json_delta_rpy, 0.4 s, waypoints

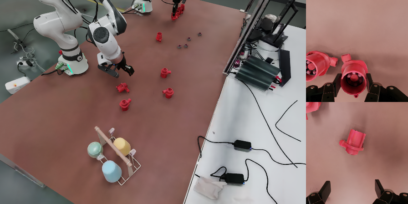R 399 -504 148, -1 38 -93, -100 7 4, 84. L 325 527 72, -1 -1 -100, 14 -99 0, 45. Camera 853 -1126 859, -22 56 -80, 89 44 6

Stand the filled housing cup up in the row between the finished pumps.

{"right": {"position": {"x": -11.3, "y": -47.1, "z": -7.3}, "rotation": {"roll": -7.4, "pitch": -1.2, "yaw": -2.5}, "grip": 1.00}, "left": {"position": {"x": 7.6, "y": 5.2, "z": -12.2}, "rotation": {"roll": -0.1, "pitch": 0.0, "yaw": -0.8}, "grip": 0.06}}
